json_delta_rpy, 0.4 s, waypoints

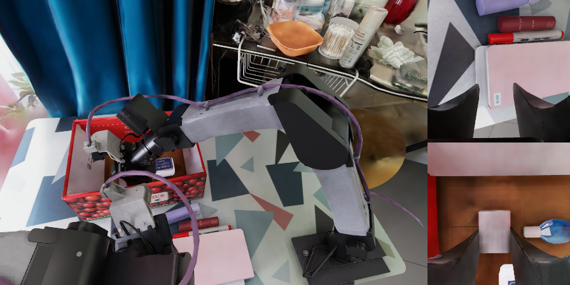R 240 164 28, -5 69 -73, 100 7 -1, 33. L 34 85 79, 52 -30 -80, -1 -94 35, 40. Camera -82 58 569, 60 -19 -78, -18 -98 10

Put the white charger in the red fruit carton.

{"right": {"position": {"x": 1.7, "y": 1.1, "z": 7.3}, "rotation": {"roll": 0.4, "pitch": -0.3, "yaw": 0.0}, "grip": 0.55}, "left": {"position": {"x": -0.3, "y": 0.3, "z": -0.2}, "grip": 0.45}}
